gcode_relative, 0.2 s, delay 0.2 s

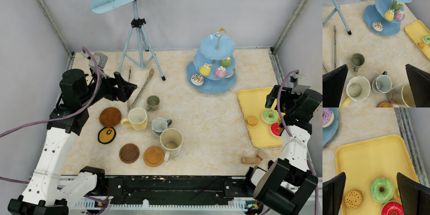R 327 -436 168, 91 -11 -40, -14 -99 -4, 76. L 290 165 325, 75 -62 -25, -52 -77 37, 89. Camera -160 12 950, 49 4 -87, 1 -100 -4

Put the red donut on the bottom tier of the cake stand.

T1 G91 G1 X-16.7 Y-3.9 Z-8.1 A0.9 B2.0 C-4.5 S77.2
